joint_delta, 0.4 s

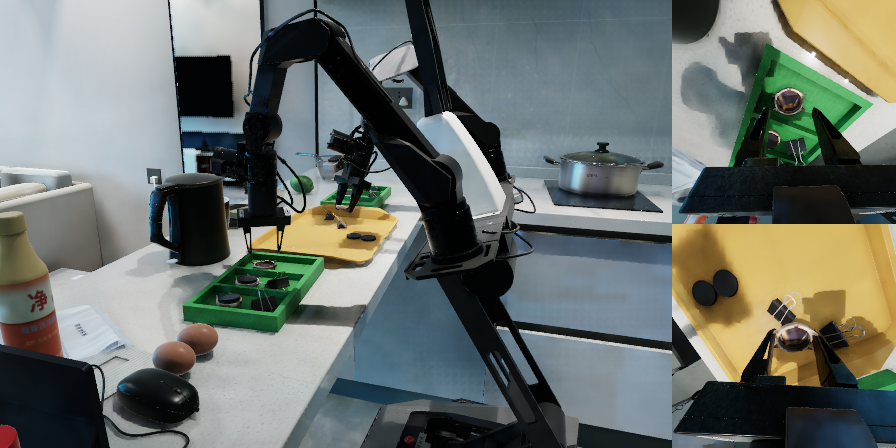R joints 28 122 -55 -13 11 -35, 329 -99 52, 14 43 -89, 90 -44 -6, 45. L joints 0 114 -58 10 -6 55, 347 308 58, 10 -13 -99, -83 -56 -1, 51. Camera -152 1132 389, 37 -89 -28, -92 -38 0

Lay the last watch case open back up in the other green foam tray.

R482489472561492487488 L446490528484528428499
